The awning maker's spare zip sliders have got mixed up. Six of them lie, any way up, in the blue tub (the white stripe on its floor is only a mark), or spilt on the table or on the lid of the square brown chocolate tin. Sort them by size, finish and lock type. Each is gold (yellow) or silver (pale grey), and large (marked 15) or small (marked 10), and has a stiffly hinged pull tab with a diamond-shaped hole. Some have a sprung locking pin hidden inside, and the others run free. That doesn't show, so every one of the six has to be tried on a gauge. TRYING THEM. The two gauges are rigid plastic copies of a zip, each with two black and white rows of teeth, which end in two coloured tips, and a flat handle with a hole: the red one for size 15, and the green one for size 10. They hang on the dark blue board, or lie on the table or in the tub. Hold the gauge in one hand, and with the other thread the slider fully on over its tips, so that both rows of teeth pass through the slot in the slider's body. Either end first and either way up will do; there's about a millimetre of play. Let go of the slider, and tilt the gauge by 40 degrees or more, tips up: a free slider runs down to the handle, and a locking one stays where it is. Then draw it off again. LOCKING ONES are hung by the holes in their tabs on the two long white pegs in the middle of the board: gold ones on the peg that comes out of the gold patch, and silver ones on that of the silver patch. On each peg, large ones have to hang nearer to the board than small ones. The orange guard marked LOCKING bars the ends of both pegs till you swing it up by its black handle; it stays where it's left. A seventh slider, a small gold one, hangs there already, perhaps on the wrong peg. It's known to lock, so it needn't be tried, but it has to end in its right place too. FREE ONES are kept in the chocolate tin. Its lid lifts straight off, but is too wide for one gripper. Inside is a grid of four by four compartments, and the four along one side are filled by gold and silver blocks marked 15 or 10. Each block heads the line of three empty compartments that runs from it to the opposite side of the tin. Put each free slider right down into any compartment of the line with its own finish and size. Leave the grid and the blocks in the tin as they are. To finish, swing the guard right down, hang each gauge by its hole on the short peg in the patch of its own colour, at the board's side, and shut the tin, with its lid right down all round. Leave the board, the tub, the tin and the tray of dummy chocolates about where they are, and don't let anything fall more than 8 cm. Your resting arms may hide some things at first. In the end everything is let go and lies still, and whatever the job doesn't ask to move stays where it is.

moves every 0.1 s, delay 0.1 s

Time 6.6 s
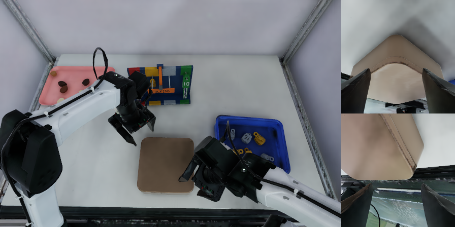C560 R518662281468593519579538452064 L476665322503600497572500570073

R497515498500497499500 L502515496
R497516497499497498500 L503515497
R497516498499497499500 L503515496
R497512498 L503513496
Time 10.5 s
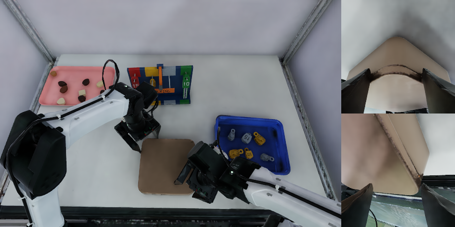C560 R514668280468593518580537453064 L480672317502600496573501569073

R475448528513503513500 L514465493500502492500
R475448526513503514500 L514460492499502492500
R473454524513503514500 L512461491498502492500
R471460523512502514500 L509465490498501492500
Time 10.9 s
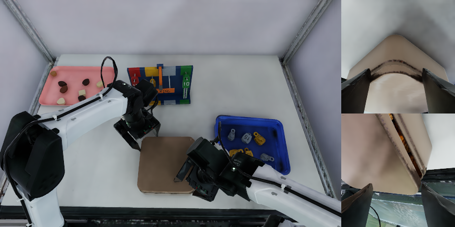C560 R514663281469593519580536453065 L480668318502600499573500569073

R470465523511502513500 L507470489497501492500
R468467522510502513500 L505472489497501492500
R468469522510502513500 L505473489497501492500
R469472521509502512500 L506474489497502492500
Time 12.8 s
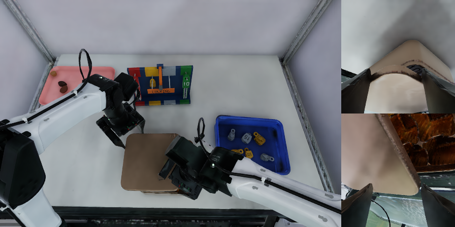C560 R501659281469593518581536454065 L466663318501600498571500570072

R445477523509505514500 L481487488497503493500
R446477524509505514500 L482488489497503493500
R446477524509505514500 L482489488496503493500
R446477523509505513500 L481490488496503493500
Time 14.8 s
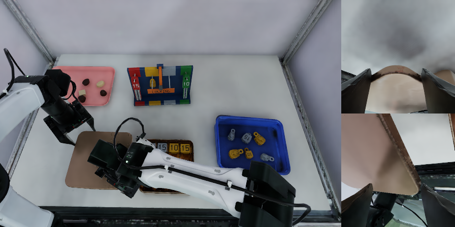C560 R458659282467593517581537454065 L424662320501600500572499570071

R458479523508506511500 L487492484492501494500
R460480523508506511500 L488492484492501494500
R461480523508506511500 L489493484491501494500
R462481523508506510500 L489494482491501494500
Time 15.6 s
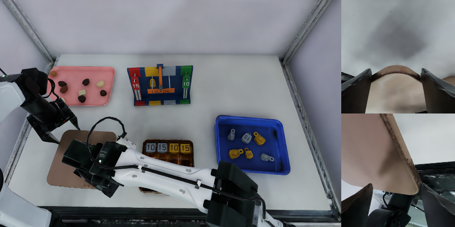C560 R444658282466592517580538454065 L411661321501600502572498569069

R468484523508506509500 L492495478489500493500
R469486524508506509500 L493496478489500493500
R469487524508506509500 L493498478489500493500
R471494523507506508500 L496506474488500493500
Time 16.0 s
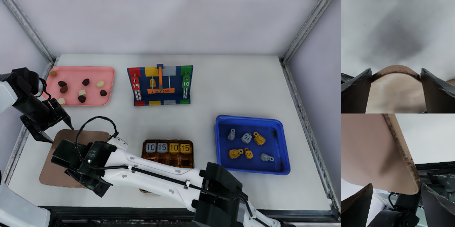C560 R438658282465592517580539454065 L405662321501600502572498569069

R472499524507507508500 L498513471487500492500
R478506523507507507500 L502517471486500492500
R485511522507506506500 L507521470486500492500
R487505523508506508500 L512520472487501492500
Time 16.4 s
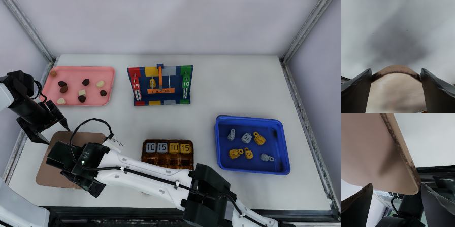C560 R435661282466592517580538454065 L401665321501600501572499570069

R488500525509506509500 L515519474488502493500
R488500526509506510500 L516518475489502493500
R489499527509506510500 L518518475488502493500
R490499528509507510500 L518519475488502493507
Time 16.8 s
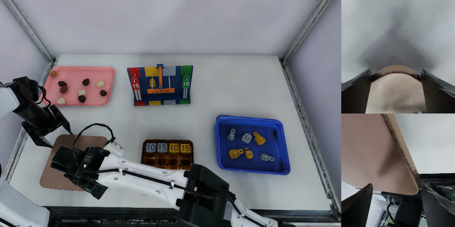C560 R435668281466593517580537454065 L401672321501600500572499570069

R490497529509507510500 L518519474488502493500
R490495529509507510500 L517519474488501493500
R490493530509507510500 L516517473488501493500
R489491530509507511500 L516515474488501493500
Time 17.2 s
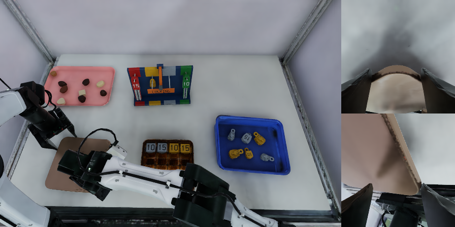C560 R436674281467593516580537453065 L403677321501600500572499569069

R489486530509507511500 L516510474488501493500
R489485531509507510500 L515508474488501493500
R489484531509507510500 L515506473488501493500
R489486531509507510500 L515507473488501493500
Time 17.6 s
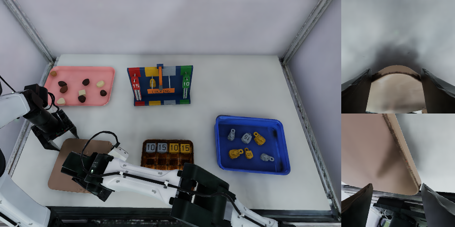C560 R436677281466593517580537453065 L403680321501600500573499569069

R490486531509507510500 L515507473488501493500
R490486531509507509500 L516506473488501493500
R490486531508507509500 L516505472488500493500
R490485531508507509500 L515504472488500493500
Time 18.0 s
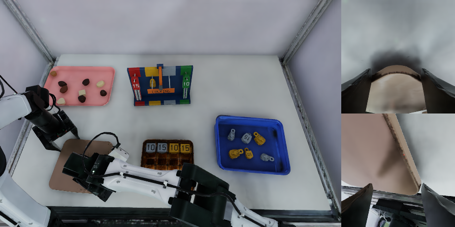C560 R436678281466593517580538453065 L403682321501600500573499569069

R490484531508507509500 L515503472488500493500
R490484531508507509500 L515502472487500493500
R490484530508507509500 L515501472487500493500
R490484530508507509500 L515501472487500493500
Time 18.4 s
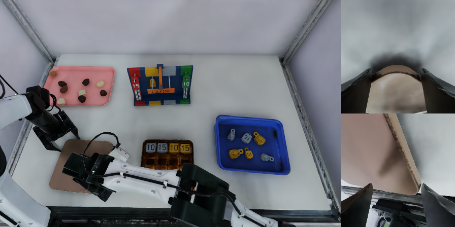C560 R436678281466593517580538453065 L403683321501600501573499569069

R490484531508507509500 L515501472487500493500
R490484531508507509500 L515501472487500493500
R490484531508507509500 L515501471487500493500
R493488523507505507500 L512500478490500495514
R496492515505504505500 L508500485493500496500
R498495510503502503500 L505500490495500497496
R501497504502501501500 L502500496497500499487
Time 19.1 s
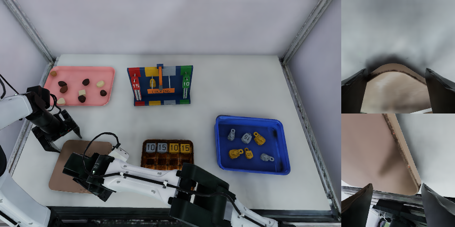C560 R436679281466592517580538453065 L403683321501600501573498568080

R503498501501501500500 L500500498498500499490
R504500498500500499500 L499499500499500500500
R506499497 L498498501
R508498497 L496497502
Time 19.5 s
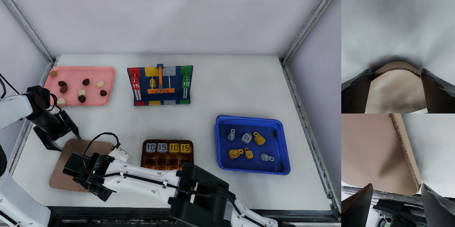C560 R436679281465592517580539453065 L403683322501600502573498568071

R509495496 L496494503
R509491495 L495491504
R510480495 L494490504
R511470494 L494491504
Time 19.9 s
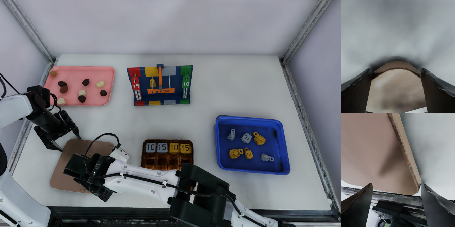C560 R436680281465592517579539453065 L404682322502600501573498568070

R523459497498504497500 L494484504
R535449499497508496500 L493475504
R547450504496510495494 L495469506503501502500
R558462508495511493494 L497465507507503504500
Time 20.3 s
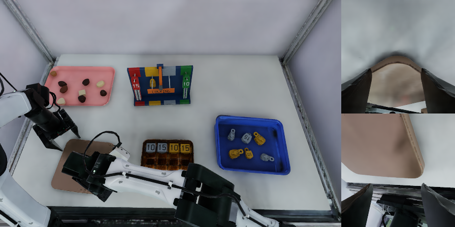C560 R437672281464592518577540451064 L404680322503600499573499568069

R567480511494511490500 L500464507510504505500
R559496510494509489500 L499466507510504505500
R559502509493508489500 L506469507511504506500
R558499506493507490500 L512474505512505507500
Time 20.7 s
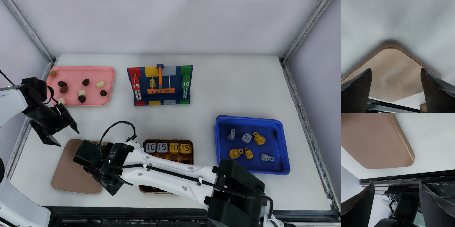C560 R448663286467592520572538442059 L406672324501600506575495566069

R564496506493507491500 L519475504514506508500
R554492504494506493500 L513478506513504508500
R554491504494506494495 L513477512516502509492
R554493502493505493495 L514478515517501509492
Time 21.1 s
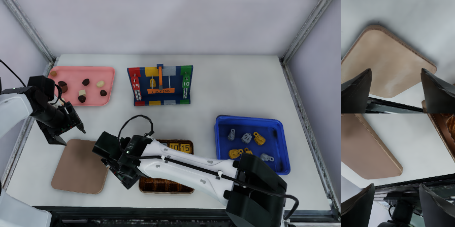C560 R460662291472594520569535436059 L415667323500599514581492558069

R561498502492506492500 L520479514518502510494
R553498501492505493500 L515479515516501508500
R555498500492504493500 L516478518518500508494
R555499498492503493500 L517478518518500509494
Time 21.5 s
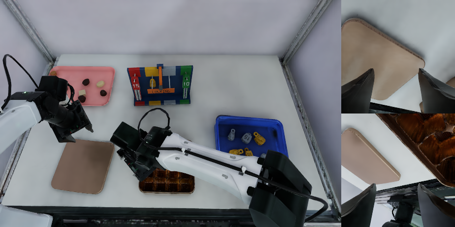C560 R471660296474594521564533431055 L424663324496597525585490552061

R562501498491503492500 L522478517520500510500
R554501496492502492500 L518478517518500508500
R554501496492501492495 L518477519519499507495
R555502494491501492495 L518476521520499507495
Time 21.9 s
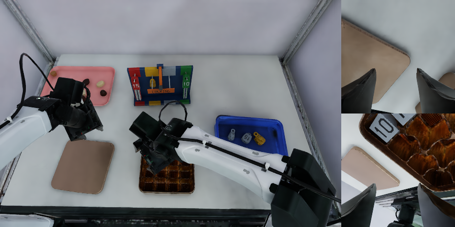C560 R482658301477595521559531426054 L434660325493593536588489545056

R562504495490501492500 L524476521521499509500
R555504493491501492500 L520477519519500507500
R555503492491501493500 L520475521520499507494
R553504490491500493500 L519474522521498507494
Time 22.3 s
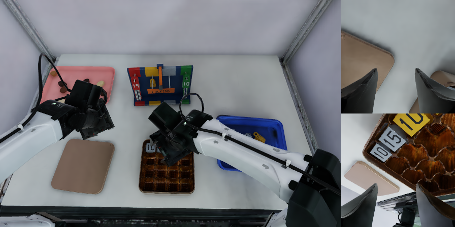C560 R494658306480596521555529422050 L444657326492588547592488538052

R560505491490501493500 L525472523523498507500
R552505490490501493500 L521474521520499506500
R552505488490501494495 L521473523521498505495
R551506486489500494495 L520472525522497505495
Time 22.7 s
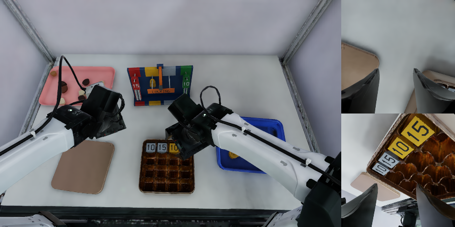C560 R506657310483596521551527418050 L453654327490581557594489532046

R557507487488501494500 L527470527524498506500
R549506487489500494500 L524472525521499504500
R549507484489500494500 L525472527521498504494
R548508481488499495500 L525469530522498504494
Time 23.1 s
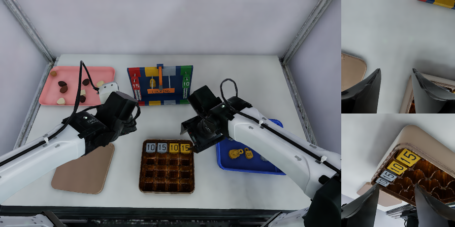C560 R518657315486597520547525415046 L462652328490574567596491525042

R554509482488501495500 L531465532524498504495
R547507482488501496500 L528466529522499503500
R546508480488501496500 L527464530523499503500
R545509478488500496500 L525463531523499503500
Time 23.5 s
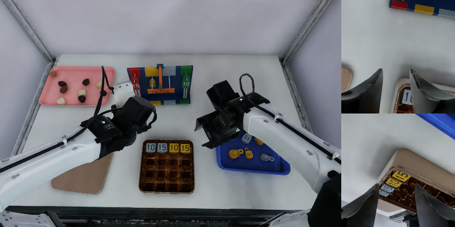C560 R530658319489598519542522412046 L472650331490565575598492520037

R551511478487502496500 L530461533525500504500
R543509477488501496500 L525464529522499503500
R541511474487502497500 L526463528522500503500
R540514472487502497500 L524462530523499503500
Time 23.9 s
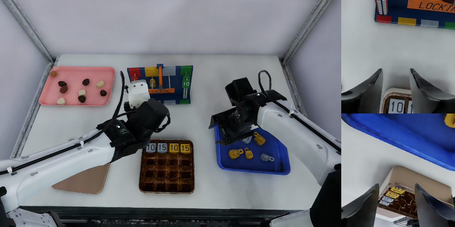C560 R542660322492598517537518409046 L481648335492555583599495513037

R544518471486503496500 L527461531524500503500
R539516471487503497500 L522463529522499502500
R530518469487502497500 L518464527520499502500
R522521467487502497500 L512464527519498500500
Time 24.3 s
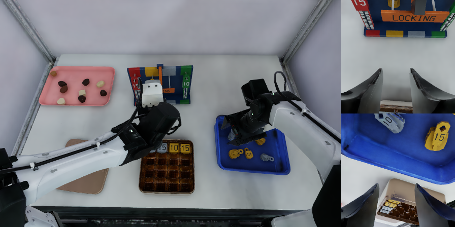C560 R553663322495599514532515406046 L488646339494544590600499507037

R519522466487502497500 L509464527518497500500
R518521469488502497500 L507467525517497499500
R515518472489502497500 L505469522515497499500
R513516474490502498500 L504471520514497499500
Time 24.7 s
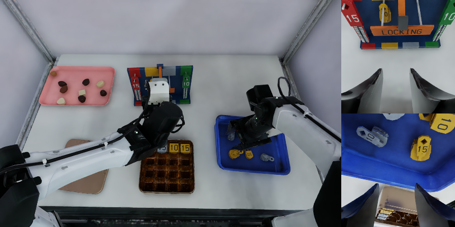C560 R558667318497600510528510405046 L491643343496535594600501504037

R512516474490501498500 L503473518512497499500
R512516473489501498500 L502476516511497499500
R512516473489502498500 L501478515511496499500
R511516472489501498500 L501478515511496499500
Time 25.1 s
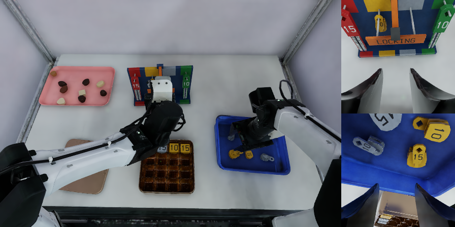C560 R560669318499600509526509404046 L493641345497530595600502502037

R509515472489501499500 L499479514510496498500
R507513473489500499500 L498480512508496498500
R505511474490500499500 L496481510507495498500
R504510475490499499500 L496483509506495498500
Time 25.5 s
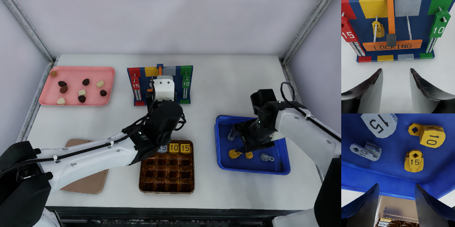C560 R561670317500600509525509403046 L494640346498526596600502501037

R504510474489499499500 L496483509506495498500
R504509474489499499500 L495483509506495498500
R504508476490499499500 L496484508506496498500
R503506479491500500500 L498486507504497498500
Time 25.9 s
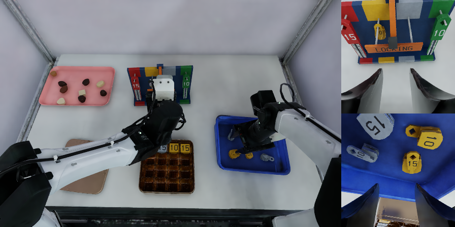C560 R562671316500600507525507403046 L494639347497524597600502503037

R502504485493500500500 L500489505503498498500
R501502491496500500500 L501494503
R500500496
L500503500
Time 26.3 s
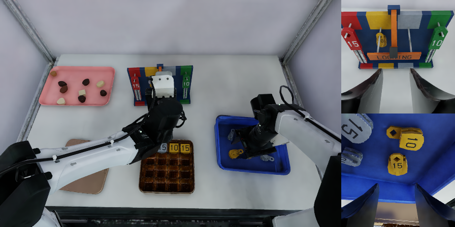C560 R563673311501600500525500403046 L494635348495520598600500505037

L500503499
R499499502 L500502499
R499499502
R499499502
R499499502
R499499502
R499499502
R499499502
R499499502
R500499502
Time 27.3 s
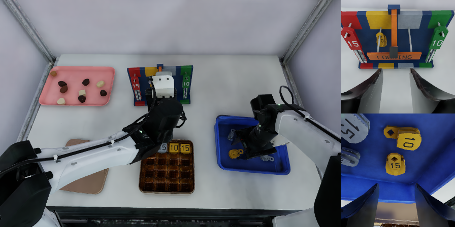C560 R563673311501600500525499403046 L494636348495521598600500506037

R500499502
R500499502
R500499502
hold
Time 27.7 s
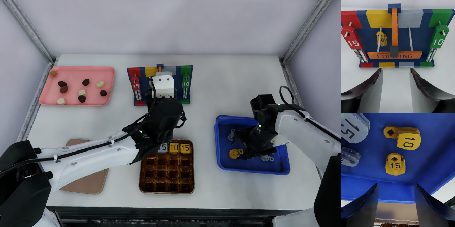C560 R563673311501600500525500403046 L494636348495521598600501505037

hold
R498507503501498500500 L499500507
R497513503 L498500513
R497514503 L498500513
R498518501500498500500 L497500517
R498518500 L497500516
R498518500 L499499516
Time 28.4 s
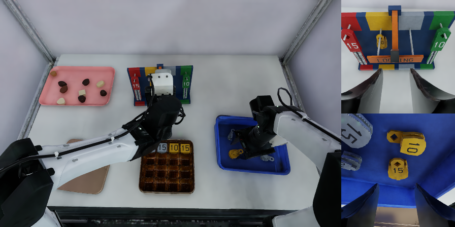C560 R563675312501600501525501403046 L493636351495522597600500505037

R498514500 L499499513
R498513500 L499499512
R498513500 L499499512
R498515499 L499498513
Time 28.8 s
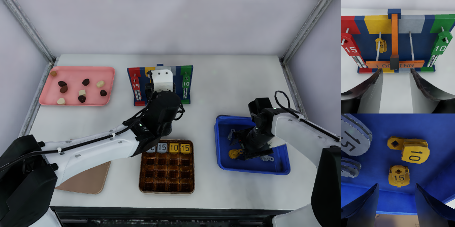C560 R563678312500600502525502403046 L493637353495522597600500505037

R498516498 L498498514
R498513498 L498498512
R498509498 L498498509
R498507498 L499498507
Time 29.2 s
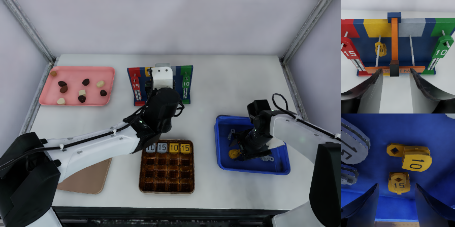C560 R563681312501600501525501403046 L493637356495522597600500505037

R498506498 L499498506
R498506497 L499498506
R498506497 L498499506
R498505496 L498499505
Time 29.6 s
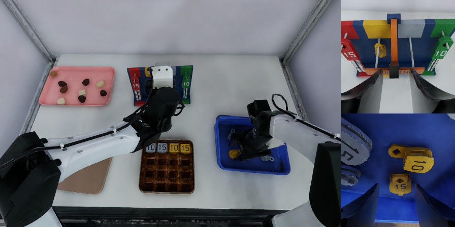C560 R562681313500600502525502403046 L493636356495522597600500505037

R498503497 L499499503
L500497502
L502497501
L501497500
